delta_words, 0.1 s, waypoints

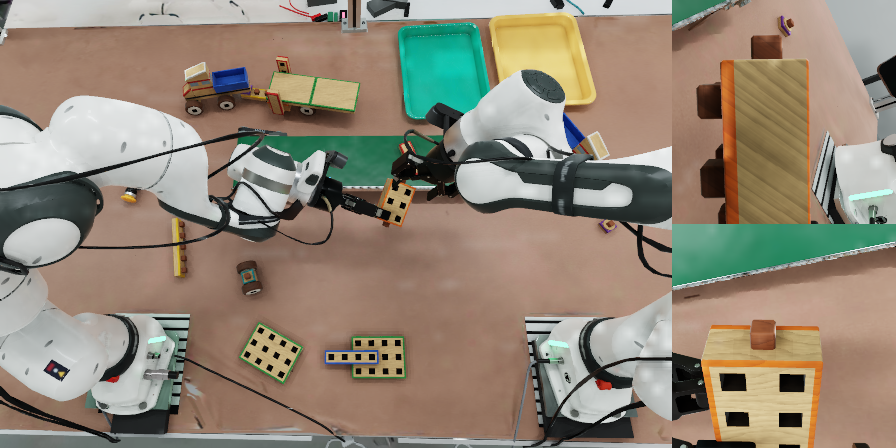R 129 794 335, -40 92 -4, 90 38 -22, 83. L 71 874 311, 90 37 -21, 25 -86 -45, 44. Camera 1024, -4 95 31, 100 4 0

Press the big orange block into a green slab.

R tipaway 0 close 1 L left 1 tipaway 0 close 40
